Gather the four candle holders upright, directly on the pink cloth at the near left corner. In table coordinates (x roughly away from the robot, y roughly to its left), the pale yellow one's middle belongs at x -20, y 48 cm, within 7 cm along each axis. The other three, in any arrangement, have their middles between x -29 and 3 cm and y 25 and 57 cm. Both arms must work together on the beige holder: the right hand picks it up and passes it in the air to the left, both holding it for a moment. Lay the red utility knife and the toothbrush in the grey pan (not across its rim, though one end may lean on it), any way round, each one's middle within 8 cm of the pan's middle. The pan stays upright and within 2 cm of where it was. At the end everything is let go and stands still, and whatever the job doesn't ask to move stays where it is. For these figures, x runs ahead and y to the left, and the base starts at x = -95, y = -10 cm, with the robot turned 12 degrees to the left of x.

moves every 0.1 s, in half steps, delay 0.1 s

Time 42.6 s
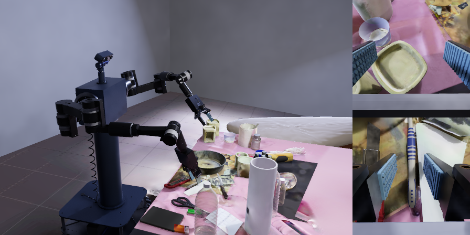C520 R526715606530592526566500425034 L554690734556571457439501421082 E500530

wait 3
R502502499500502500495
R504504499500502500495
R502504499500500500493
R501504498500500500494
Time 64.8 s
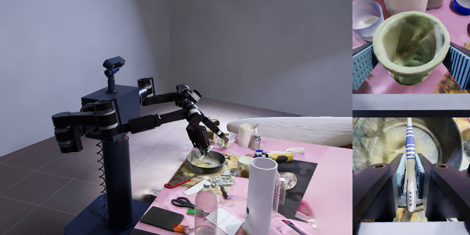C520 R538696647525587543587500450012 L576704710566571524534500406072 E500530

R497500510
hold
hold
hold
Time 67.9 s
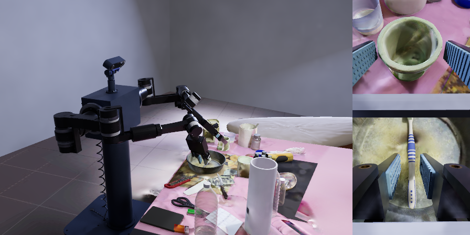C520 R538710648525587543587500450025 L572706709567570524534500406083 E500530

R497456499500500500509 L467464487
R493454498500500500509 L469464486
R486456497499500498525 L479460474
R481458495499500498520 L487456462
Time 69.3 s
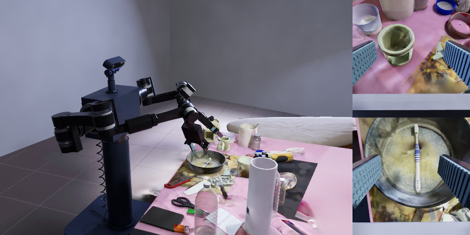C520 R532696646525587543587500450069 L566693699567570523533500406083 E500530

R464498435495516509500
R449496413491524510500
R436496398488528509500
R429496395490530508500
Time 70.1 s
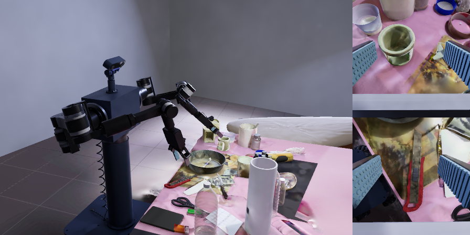C520 R507695611527594521562500421069 L566693699567570523533500406083 E500530

R490500485
hold
hold
hold
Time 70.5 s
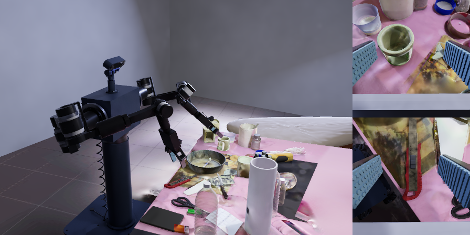C520 R505695609527594520560500420069 L566693698567570523533500406083 E500530

hold
L511502472499508498500
L535504398497526493500
L552504316498544484500
L550500266499558477500
L531494256501560474500
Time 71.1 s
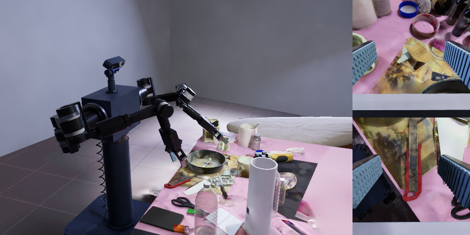C520 R505695610527594520560500420069 L575693665578562501503498400083 E500530

L506490289501552476500
L492492364502534484500
L490498446502512495500
L496500489
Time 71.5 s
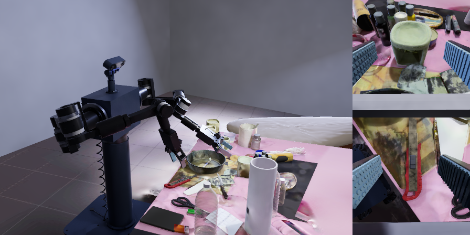C520 R505695609528594520560500420069 L575691633583553480476500403083 E500530

hold
hold
hold
L511516500500506500500
L533550502498516501500
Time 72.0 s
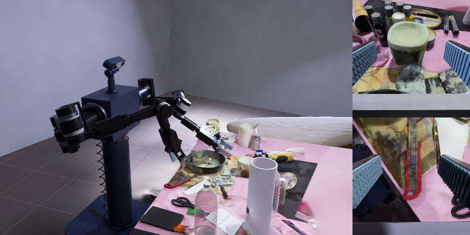C520 R505695609528594520560500420069 L576693633582553479475501403083 E500530

L543574506500522500500
L535562512500518500500
L515528511500508500500
L507506506
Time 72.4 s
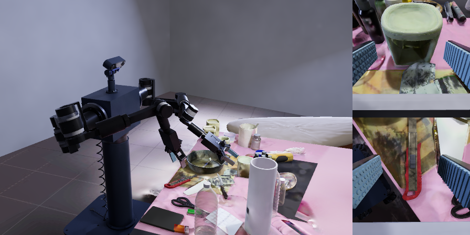C520 R505695609528594520560500420069 L583705636579553470464501407083 E500530

hold
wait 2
R503532497
R509590494
R507600495
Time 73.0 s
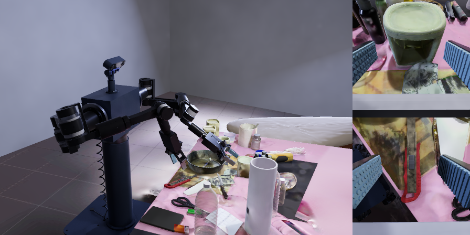C520 R506703608528594520560499420069 L583704635579553469463501407083 E500530

R499552498
R497512499
hold
hold
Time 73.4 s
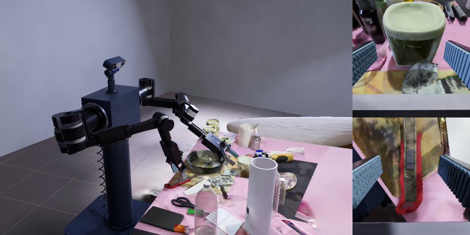C520 R506710608528594520559500420069 L583704635579553469463501407083 E500530

hold
R502504499500502500493 L502502493
R502508499500502500493 L503502486498498501500
R502512499500500500492 L510508487
R500514500 L517514489
R500512500 L517512493
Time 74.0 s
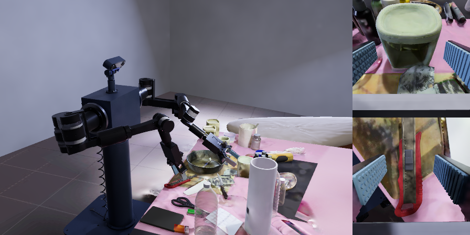C520 R507712608528594520559500419059 L585706633579553470464500407083 E500530

R500512500 L517512493
R500514500 L520514492
R500512500 L519512493
R500512500 L517512493
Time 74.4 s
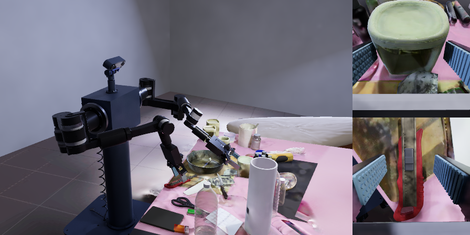C520 R507714608528594520559500419059 L589708631579553470464500407083 E500530

R500512500 L520514492
R499508498 L515510494
R499508498 L509506496
R500510500 L509506496
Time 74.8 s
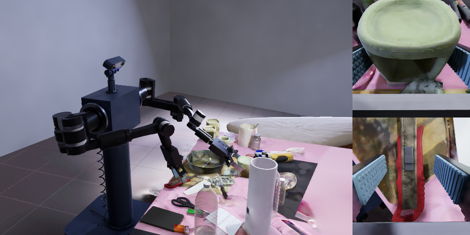C520 R507716608528594520559500419059 L592710630579553469464500407083 E500530

R500506500500502500492 L506504498500500500492
R500502500500500500492 L499502498500500500492
R500500500500500500484 L500500500500500500484
R500500500500500500484 L501500502500500500484
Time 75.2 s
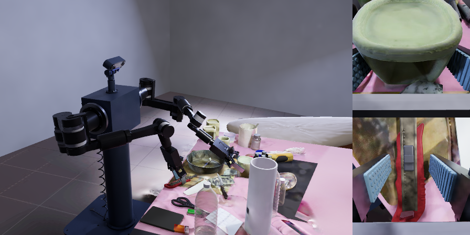C520 R507717608528594520559500419047 L593711629579553470464500407070 E500530

R500500500500500500484 L500500500500500500484
R500500500500500500484 L500500500500500500484
R500500500500500500492 L500500500500500500492
R500500500500500500492 L500500500500500500492
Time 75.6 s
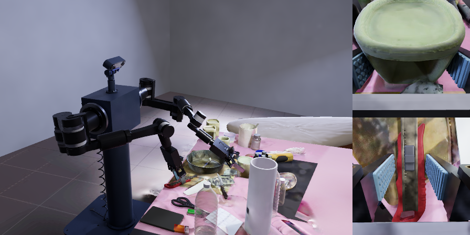C520 R507717608528594520559500419040 L593711629579553469464500407069 E500530

R497488497498500501492 L495484504500500500492
R495476493 L492468507
R491466495 L482456514500496500490
R488462496 L475448525500490500490
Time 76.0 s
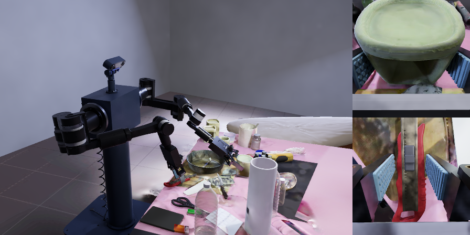C520 R506713607528594519559499419040 L591706631579553471465500406069 E500530

R490472497 L478460521500490500490
R494482500 L485476517500492500490
R494486502 L484482515500492500490
R494488500 L484482515501492497490
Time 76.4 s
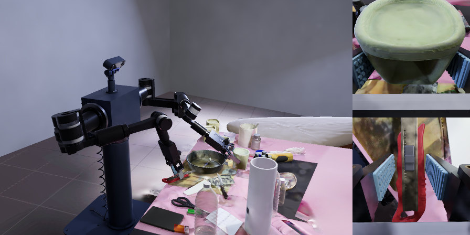C520 R504708607528594519559499419040 L587700635581554476472500404069 E500530

R494488500 L485482517501492497490
R494488500 L484484515500494500490
R496488500 L487484511500494500490
R496488501 L490486513500494500490
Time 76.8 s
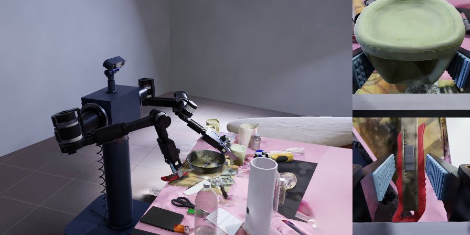C520 R503706607528594519559499419040 L583696638582553480476500403069 E500530

R494490502 L489488511500494500490
R494492502 L491488510500494500490
R494492502 L490488508
R494492502 L492490507500496500490
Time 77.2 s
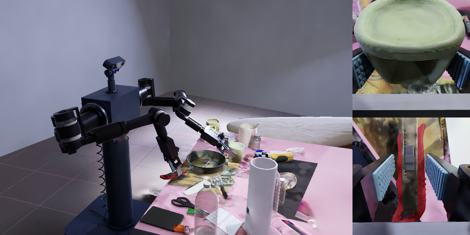C520 R501704607528594519559499419040 L580694640583553483480500402069 E500530

R496492501 L491492506
R496494501 L494492507500496500490
R496494501 L497492508
R496496501 L496492506499496498490
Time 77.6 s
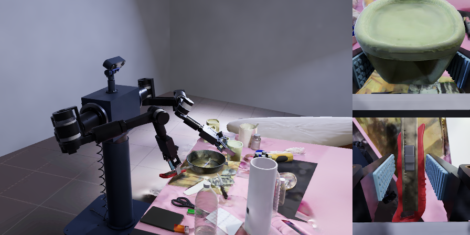C520 R501703608528594519559499419040 L579692641583554485482500402069 E500530

R498496501 L495494504
R498496501 L495494504
L497496503
R494490502 L490490508500494500490
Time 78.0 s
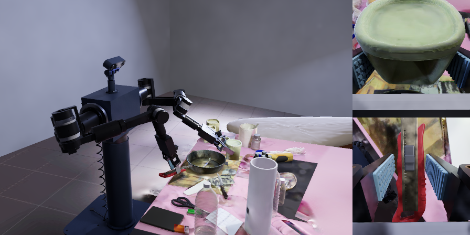C520 R500702608528594519559499419040 L578691642584553486484500401069 E500530

R489484504 L484482515500490500490
R493490503 L491488510
L499496503
hold
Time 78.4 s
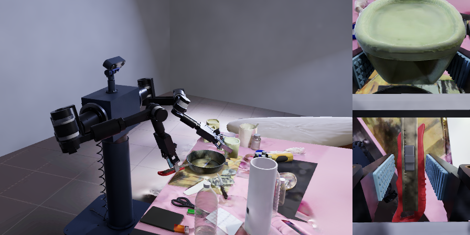C520 R499700609528594519559499419040 L576689644584553490488500401068 E500530

hold
L497500508
L488502530499494503490
L477502563498486505490
L467502590500482504490
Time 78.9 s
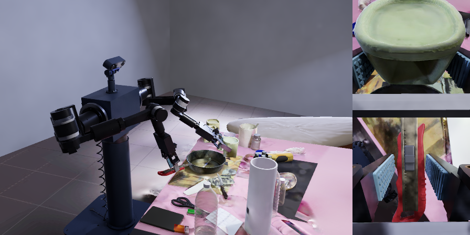C520 R499700609528594519559499419040 L573690651583555493493499400068 E500530

L454500613500478504490
L449498632500474504490
L443496645501472502490
L437492652502472499490
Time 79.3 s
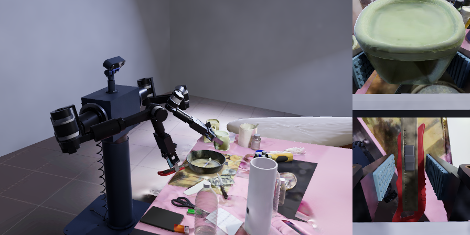C520 R499700609528594519559499419040 L562690678582557509512498401068 E500530

L437488650504474499490
L442486637505478496490
L451486616504482494490
L462488588502486495490
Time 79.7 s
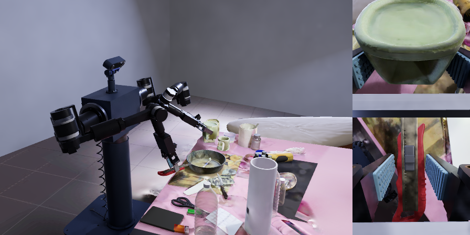C520 R499700609528594519559499419040 L549687708580554525530500404068 E500530

L477492552503492497490
L493496520
L499500503
hold
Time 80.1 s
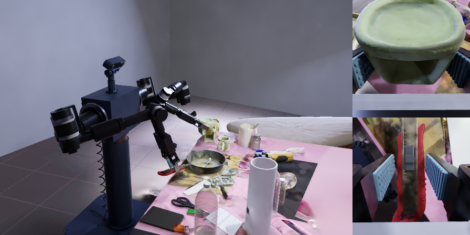C520 R499700609528594519559499419040 L546686714580553528533501406068 E500530

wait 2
R511498506502500499490
R543492526504500494490
R578488555506500489490
R600484583507502486490
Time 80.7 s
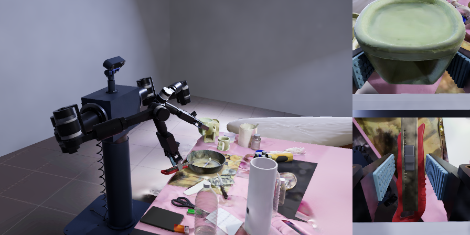C520 R508698614532592522558499419040 L547686714580553528533501405068 E500530

R612480604509502484490
R610480624508498482490
R600480626509498484490
R582482616509500486490
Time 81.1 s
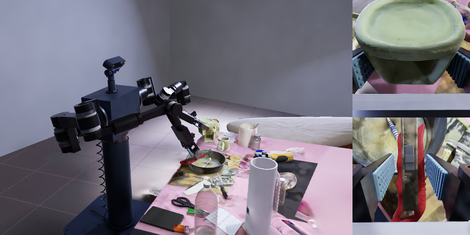C520 R531693638543586528557498418040 L546686714580553528533501406069 E500530

R558488597508498488490
R531494561504498494490
R511498522
R502498506
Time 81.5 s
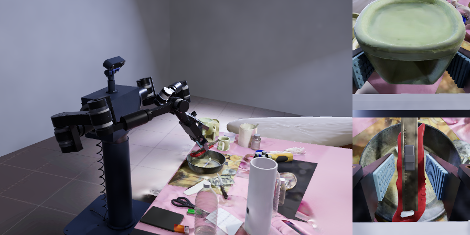C520 R539692652548582531558498418040 L546686715580553528533501406069 E500530

hold
hold
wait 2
R500510500 L500512500
R499520498 L500524500
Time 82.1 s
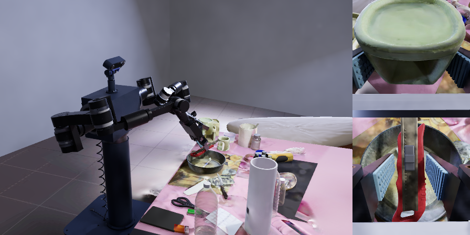C520 R540692652548582531557498418040 L547687715580553528533500406069 E500530

R499520498 L500526500
R502518499 L500524500
R502520499 L500526500
R499520498 L500526500
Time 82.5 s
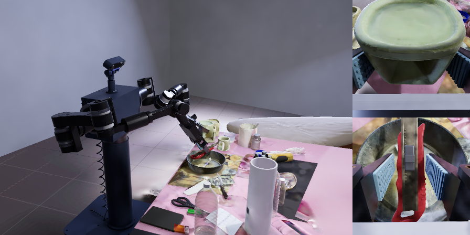C520 R540697652548582531558498418040 L547692715580553529534501406069 E500530

R499520498 L500526500
R500522500 L500528500
R500522500 L500526500
R500522500 L500526500
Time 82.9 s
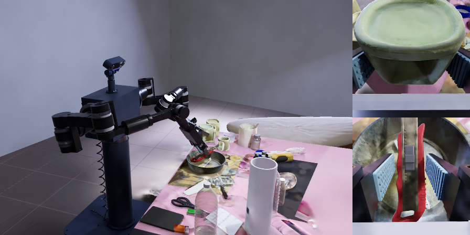C520 R540701652548582531558498418040 L547698715580553529534501406069 E500530

R500522500 L500528500
R500520500 L499526498
R500518500 L499526498
R500518500 L500528500
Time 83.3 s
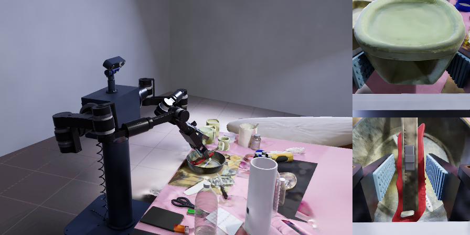C520 R540705652548582531558498418040 L547703714580553528533501406069 E500530

R501518497 L498526501
R501518497 L498526501
R500518500 L500528500
R500510500 L500518500
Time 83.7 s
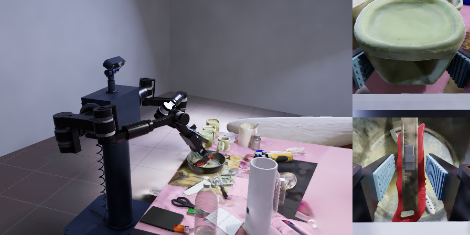C520 R540709652548582531558498418040 L547709715580553528533501406069 E500530

R500506500 L498510501
R500508500 L500510500
R500506500502500499516 L500506500499500503517
R500502500502500499516 L500502500499500503517
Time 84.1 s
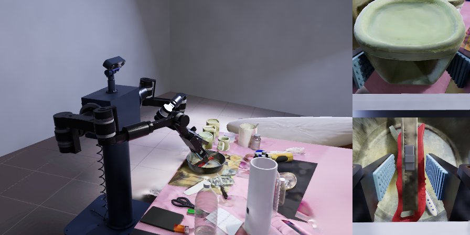C520 R540710652548582532558498418041 L547711715580553528533500406069 E500530

R500500500500500500514 L500502500500500500514
L500500500500500500506
hold
hold
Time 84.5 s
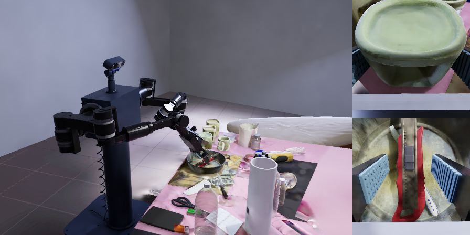C520 R540710652548582532558498418054 L547710715580553529534500406083 E500530

hold
R500482500 L483490494
R499464498 L467478487
R499452498 L459472484
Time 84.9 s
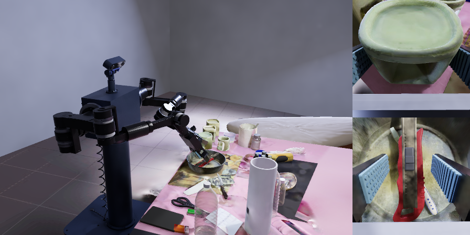C520 R540707652548582532557498418054 L544708714580553529534500406083 E500530

R500446500 L457468483
R496440501 L455464483
R491436504 L451460485
R478436511 L454444499
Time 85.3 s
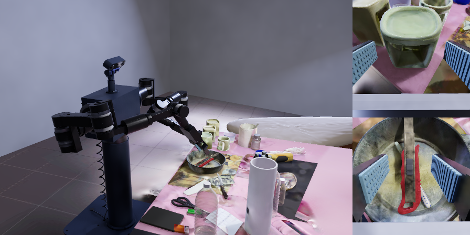C520 R539695652548582532557498418054 L534701710580554528534500406083 E500530

R467434515 L457432510
R474450510 L469442510
R483466505 L481458507
R490482502 L491480504
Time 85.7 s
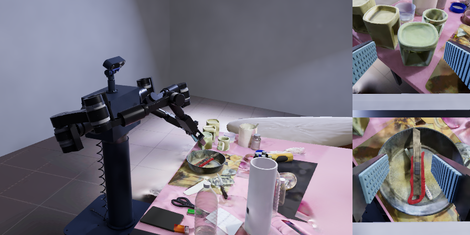C520 R533684655548582532558498418054 L527689712579554529534500406083 E500530

R498494501 L498496501
hold
hold
hold
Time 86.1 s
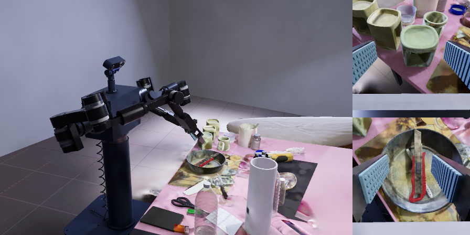C520 R533683655548582532558498418054 L527688713580553529534500406083 E500530

hold
hold
hold
hold
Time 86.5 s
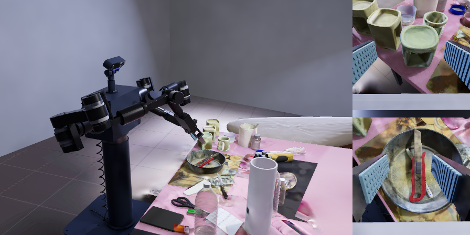C520 R533683655548582532558498418054 L527688713580553529534500406083 E500530

hold
hold
hold
hold
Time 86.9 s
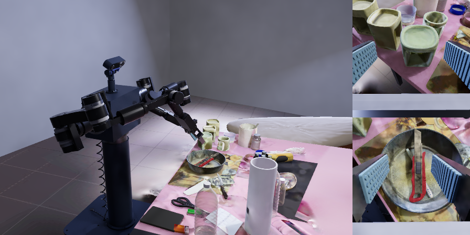C520 R533683655548582532558498418054 L527688713580553529534500406083 E500530

hold
hold
hold
hold
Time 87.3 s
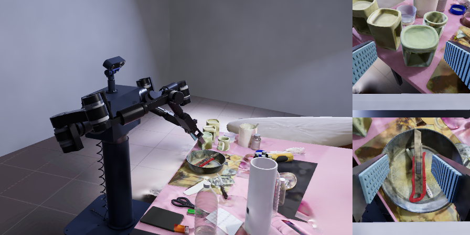C520 R533683655548582532558498418054 L527688713580553529534500406083 E500530

done
